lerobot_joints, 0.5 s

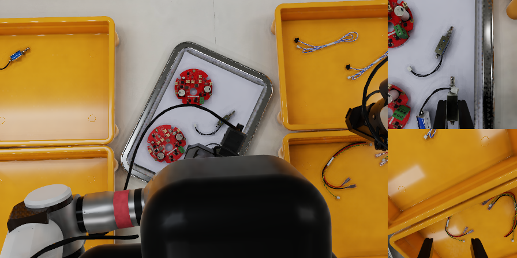R joints -21 -66 10 -111 -63 86 -32, 281 -363 134, -1 0 -100, -47 -88 0, 41. L joints -46 21 -70 -103 2 82 32, 249 -47 56, 54 -24 -81, -45 -89 -4, 12. Camera 141 9 1105, 16 -1 -99, -4 -100 0
{"right_j1.pos": -20.7, "right_j2.pos": -66.2, "right_j3.pos": 9.9, "right_j4.pos": -111.2, "right_j5.pos": -63.4, "right_j6.pos": 85.5, "right_j7.pos": -32.1, "right_grip.pos": 98, "left_j1.pos": -46.1, "left_j2.pos": 20.9, "left_j3.pos": -69.6, "left_j4.pos": -103.4, "left_j5.pos": 1.9, "left_j6.pos": 82.5, "left_j7.pos": 32.0, "left_grip.pos": 28}

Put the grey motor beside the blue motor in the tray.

{"right_j1.pos": -20.7, "right_j2.pos": -66.2, "right_j3.pos": 9.9, "right_j4.pos": -111.2, "right_j5.pos": -63.4, "right_j6.pos": 85.5, "right_j7.pos": -32.1, "right_grip.pos": 99, "left_j1.pos": -46.0, "left_j2.pos": 19.0, "left_j3.pos": -70.4, "left_j4.pos": -95.7, "left_j5.pos": 0.8, "left_j6.pos": 76.7, "left_j7.pos": 31.5, "left_grip.pos": 0}
